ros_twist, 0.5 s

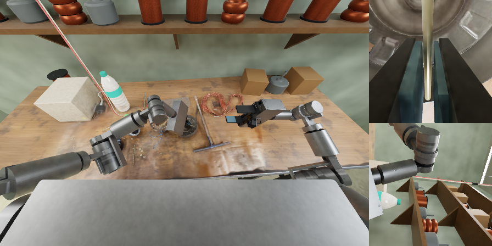R 367 -188 274, -12 98 16, -16 -18 97, 68. L 461 -14 75, 22 -47 -86, 91 -21 35, 4. Base. Head 0 54. Camera 77 1 633, 58 1 -82, 0 -100 -1

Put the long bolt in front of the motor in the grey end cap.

right_twist: {linear: {x: 0.000, y: 0.000, z: 0.000}, angular: {x: 0.00, y: 0.00, z: 0.00}}
right_gripper: {position: 0.068}
left_twist: {linear: {x: -0.002, y: 0.000, z: -0.031}, angular: {x: 0.00, y: 0.01, z: 0.00}}
left_gripper: {position: 0.024}
cmd_vel: {linear: {x: 0.000, y: 0.000}, angular: {z: 0.000}}
head: {pan: 0.00, tilt: 0.00}
